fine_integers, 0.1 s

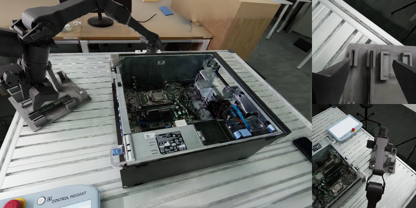R 589 -117 79, 46 -9 -88, -20 -98 0, 60. Camera 710 349 483, -63 -24 -74, -47 87 13
58853,-11702,7931,29869,-3047,7513,5998

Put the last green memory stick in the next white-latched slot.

57762,-11675,6639,30136,-3093,6564,1426
